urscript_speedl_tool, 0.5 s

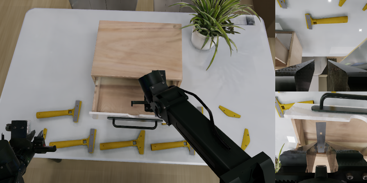R 64 736 274, 1 93 38, -100 1 0, 17. L -331 734 162, 0 67 74, -100 -1 2, 24. Camera 969, 0 92 39, 100 1 0

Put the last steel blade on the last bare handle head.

speedl(in_tool([0.106, -0.224, -0.046, 0.00, 0.00, 0.00]), a=5) # right
rq_move(225) # right
speedl(in_tool([0.000, 0.000, 0.000, 0.00, 0.00, 0.00]), a=5) # left
rq_move(184) # left
